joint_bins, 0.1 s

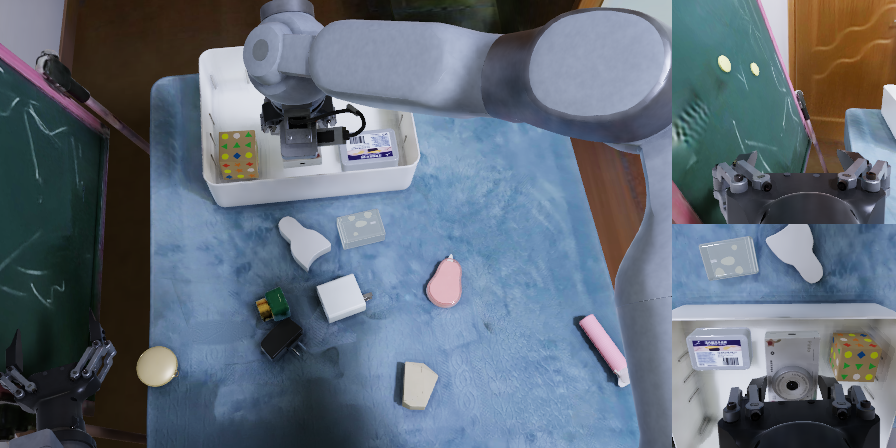R joints -138 -71 77 65 -6 20 -52, 670 -180 118, 29 -10 -95, 32 95 0, 57. L joints 77 -74 -30 -115 -14 25 -1, 535 219 132, 94 -13 -30, -14 -99 0, 90. Camera 127 22 1016, 39 -19 -90, -44 -90 0

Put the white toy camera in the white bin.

123 126 127 125 126 126 132 45 128 128 128 128 128 128 128 255
